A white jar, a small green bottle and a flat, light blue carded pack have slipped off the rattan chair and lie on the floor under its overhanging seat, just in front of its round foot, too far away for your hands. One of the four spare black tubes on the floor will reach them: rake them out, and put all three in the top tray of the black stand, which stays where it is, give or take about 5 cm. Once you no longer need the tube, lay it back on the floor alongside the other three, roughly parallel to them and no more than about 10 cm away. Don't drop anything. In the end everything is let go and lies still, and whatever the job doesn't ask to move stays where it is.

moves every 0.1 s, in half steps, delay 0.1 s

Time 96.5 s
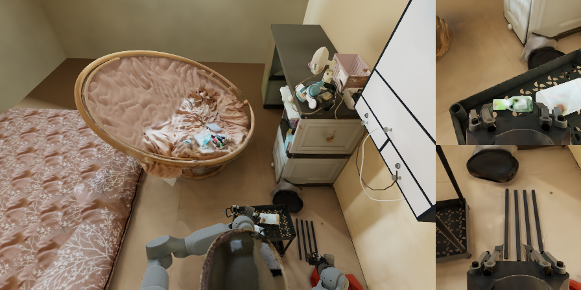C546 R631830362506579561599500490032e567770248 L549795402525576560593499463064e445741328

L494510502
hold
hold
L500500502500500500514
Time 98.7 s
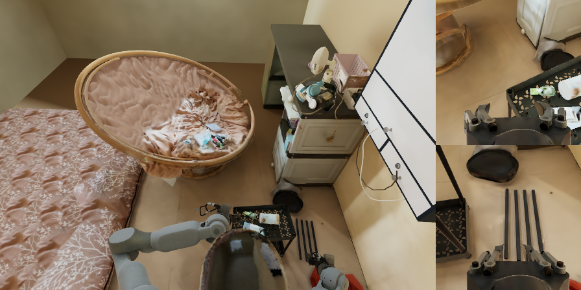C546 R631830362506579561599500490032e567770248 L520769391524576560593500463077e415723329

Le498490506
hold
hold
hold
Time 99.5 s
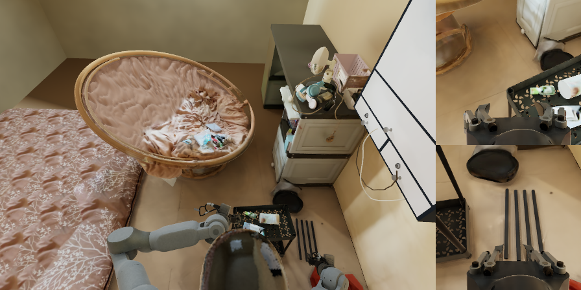C546 R631830362506579561599500490032e567770248 L521769391524576560593499463077e414722329

hold
hold
hold
hold
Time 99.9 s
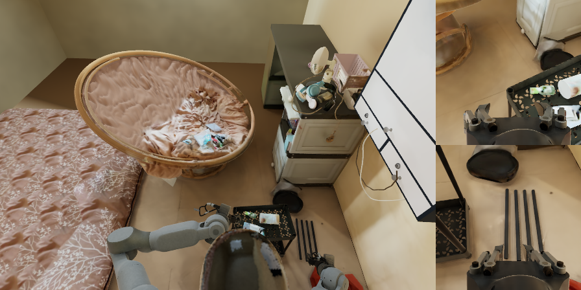C546 R631830362506579561599500490032e567770248 L521769391524576560593499463077e414722329

hold
hold
hold
hold
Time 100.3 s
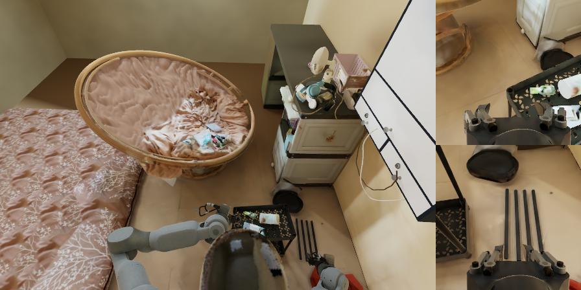C546 R631830362506579561599500490032e567770248 L521769391524576560593499463077e414722329

done
